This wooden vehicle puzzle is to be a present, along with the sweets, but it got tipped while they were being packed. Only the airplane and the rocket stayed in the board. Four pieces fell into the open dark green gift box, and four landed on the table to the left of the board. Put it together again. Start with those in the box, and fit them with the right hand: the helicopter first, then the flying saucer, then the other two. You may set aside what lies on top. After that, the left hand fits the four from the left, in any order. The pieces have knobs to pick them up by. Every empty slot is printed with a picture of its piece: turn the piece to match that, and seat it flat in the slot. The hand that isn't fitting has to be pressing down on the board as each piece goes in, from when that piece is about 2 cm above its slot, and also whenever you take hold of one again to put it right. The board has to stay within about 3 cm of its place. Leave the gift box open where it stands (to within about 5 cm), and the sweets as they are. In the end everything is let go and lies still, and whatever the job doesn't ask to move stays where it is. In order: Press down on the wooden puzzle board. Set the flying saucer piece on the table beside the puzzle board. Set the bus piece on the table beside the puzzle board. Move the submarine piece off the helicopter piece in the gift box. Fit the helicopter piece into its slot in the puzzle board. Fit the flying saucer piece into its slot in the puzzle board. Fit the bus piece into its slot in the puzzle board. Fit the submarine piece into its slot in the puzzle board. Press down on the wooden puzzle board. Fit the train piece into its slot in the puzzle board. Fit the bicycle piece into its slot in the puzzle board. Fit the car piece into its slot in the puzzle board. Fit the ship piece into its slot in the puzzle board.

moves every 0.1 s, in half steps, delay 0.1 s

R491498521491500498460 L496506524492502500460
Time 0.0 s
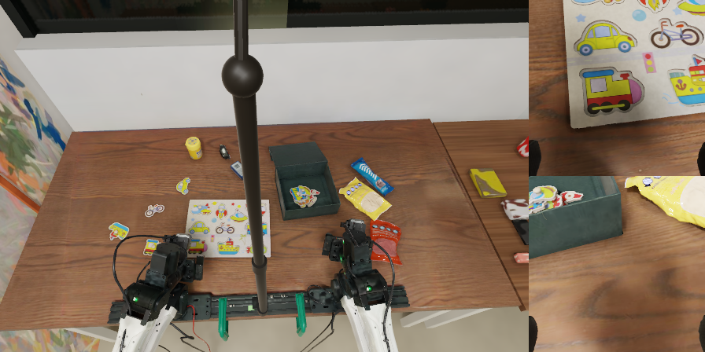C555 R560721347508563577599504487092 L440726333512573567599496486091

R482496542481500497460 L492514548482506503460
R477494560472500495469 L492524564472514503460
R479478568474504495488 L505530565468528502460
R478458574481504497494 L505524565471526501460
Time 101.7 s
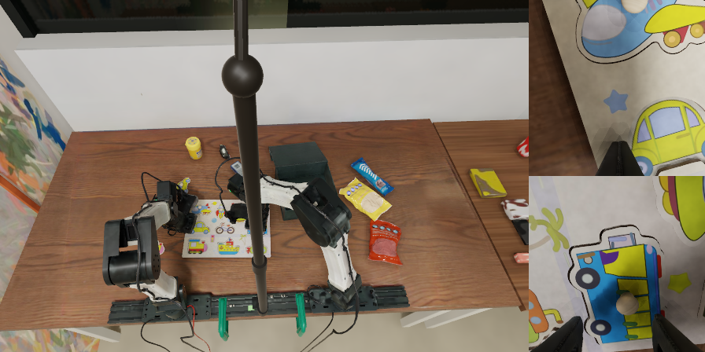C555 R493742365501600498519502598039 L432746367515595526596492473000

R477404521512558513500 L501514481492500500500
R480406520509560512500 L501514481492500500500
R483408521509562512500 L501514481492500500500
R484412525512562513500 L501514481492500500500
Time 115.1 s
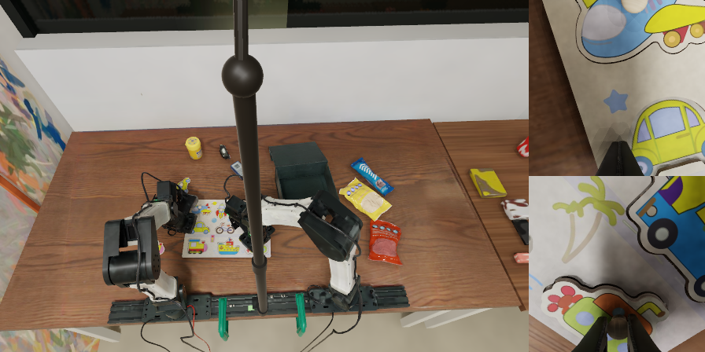C555 R492745349499600500570501572012 L432746367515595526596492473000

R501508498 L501514481492500500500
R502508499 L501514481492500500500
R502506499 L501514481492500500500
L501514481492500500500
L501514481492500500500
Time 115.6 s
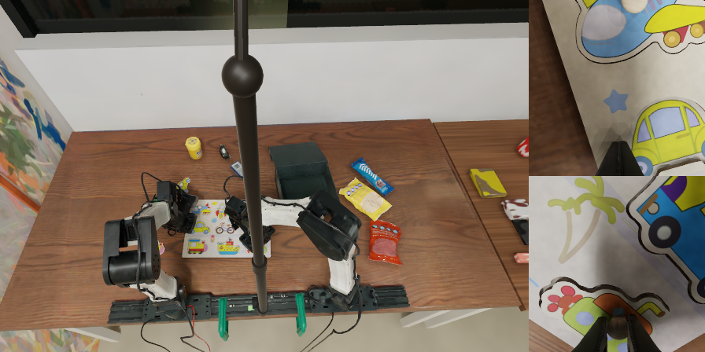C555 R493745349500600500570500572012 L432746367515595526596492473000

L501514481492500500500
L501514481492500500500
L501514481492500500500
L501514481492500500500
R497496503500500500521 L501514481492500500500
R495492503502500501521 L501514481492500500500
R487484507503500505516 L501514481492500500500
R484474510506500507500 L501514481492500500500
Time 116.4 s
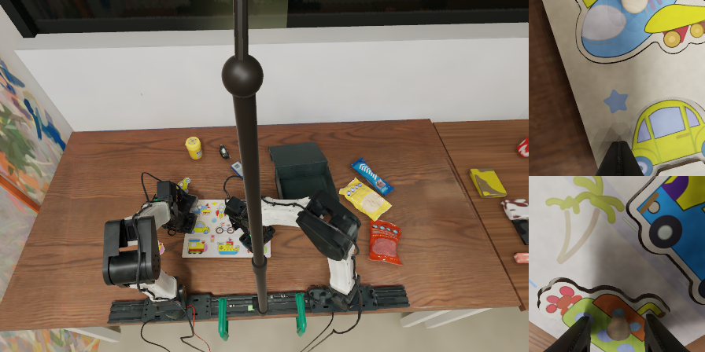C555 R493746348500600499570500572031 L432746367515595526596492473000

R487468507506506513500 L501514481492500500500
R493460504505512519500 L501514481492500500500
R495444503506522530500 L501506489496500501500
R501432502505528536500 L500500500500500500500
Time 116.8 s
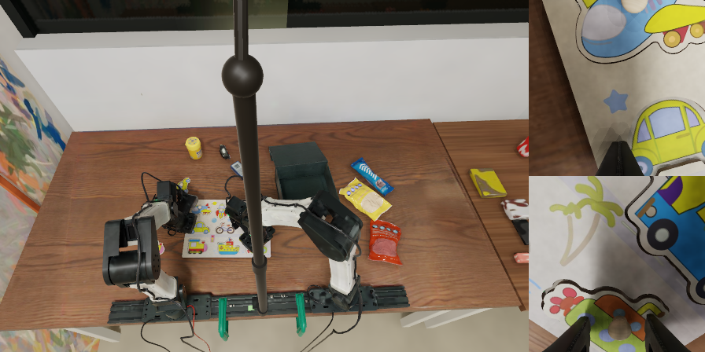C555 R492744349497600501571502570031 L432746367515595526596492473000

R502434506503530536500 L497470505501500504500
R506442507499530535500 L492442510502502506500
R507454504498526532500 L490422523505502509500
R516466504496524530469 L465404540514504515540
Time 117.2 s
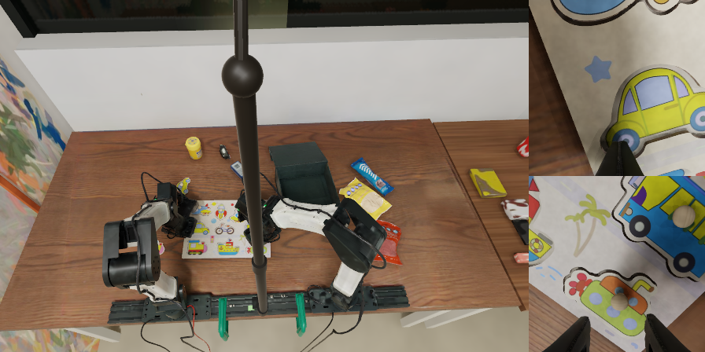C555 R493737349481598505579512560031 L433745361516597517596489474000

R519474507496524530469 L445404527511506518540
R522480511496522530490 L435414511507506519524
R518484512496522530500 L425428505505508519500
R516488512496520530500 L419436501505510519500
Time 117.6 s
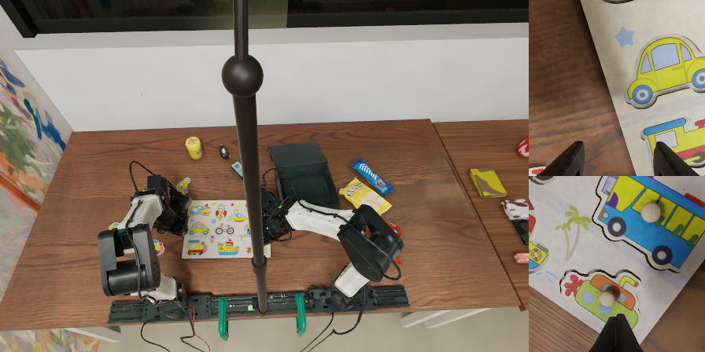C555 R497736351469595508584524549000 L427736358512599511596491474040

R514492513494520531500 L414442494506510521500
R510506508494514522500 L414458494504512522500
R507514502493508512500 L417468497501512520500
R504518499493504506500 L425476499499512519500
